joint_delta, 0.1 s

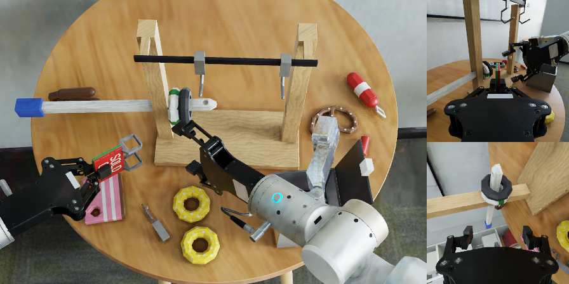R joints 37 27 -64 -86 138 -3 -12, 517 59 121, 62 70 -36, -32 -19 -93, 69. L joints -32 58 67 -77 -62 -31 -32, 480 176 139, 58 -80 -13, -81 -59 2, 6. Camera 150 3 877, 45 3 -89, 2 -100 -2

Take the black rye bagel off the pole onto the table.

R495415613526528415313501 L487517503475497544502494
